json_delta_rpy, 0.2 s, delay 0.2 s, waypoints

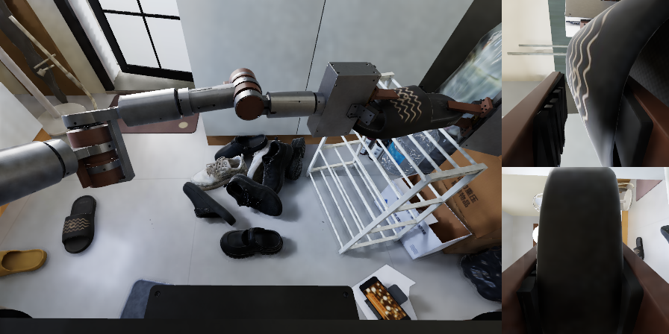R 578 -449 625, 37 93 -1, 0 -1 -100, 24. L 553 -273 675, 17 -98 -10, -4 9 -99, 23. Base. Camera 153 -1 990, 59 1 -81, 0 -100 0

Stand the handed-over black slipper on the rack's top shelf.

{"right": {"position": {"x": 0.3, "y": -0.6, "z": 1.9}, "rotation": {"roll": 0.6, "pitch": -0.1, "yaw": -0.1}, "grip": 0.00}, "left": {"position": {"x": -3.1, "y": 5.9, "z": 11.9}, "rotation": {"roll": 14.4, "pitch": 1.4, "yaw": 0.1}, "grip": 0.49}}
